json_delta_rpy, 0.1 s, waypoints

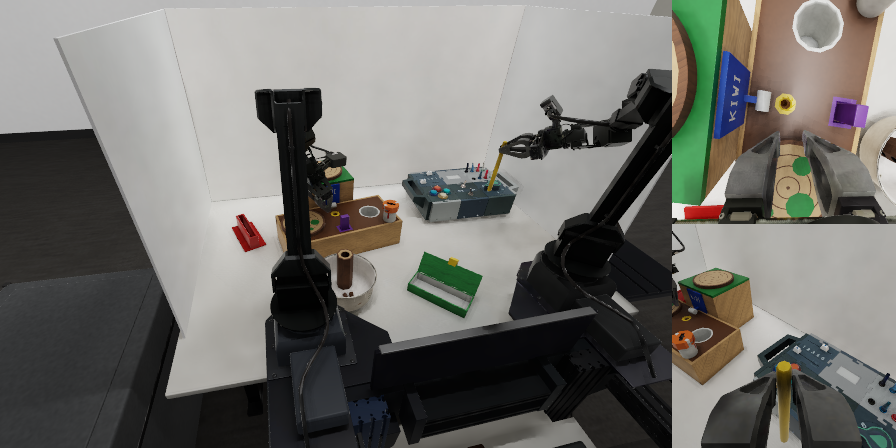R 345 -324 292, 69 59 -41, 66 -75 2, 11. L 401 185 135, 9 -34 -94, -96 -28 1, 23. Camera -402 323 664, 79 -17 -59, -21 -98 0

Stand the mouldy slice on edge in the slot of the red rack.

{"right": {"position": {"x": -1.3, "y": -1.6, "z": -4.9}, "rotation": {"roll": 1.1, "pitch": 0.7, "yaw": -1.0}, "grip": 0.00}, "left": {"position": {"x": 0.8, "y": -0.8, "z": -0.4}, "rotation": {"roll": 0.0, "pitch": -0.4, "yaw": 0.3}, "grip": 0.32}}
